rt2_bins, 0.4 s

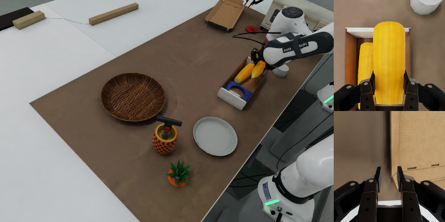R 775 -640 59, 24 14 -96, 93 24 27, 28. L 381 -17 93, 3 -31 -95, -100 -9 0, 45. Camera 237 973 761, 33 -52 -79, -74 -66 13

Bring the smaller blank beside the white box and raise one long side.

0 128 128 127 128 128 129 172 128 128 128 128 128 128 237
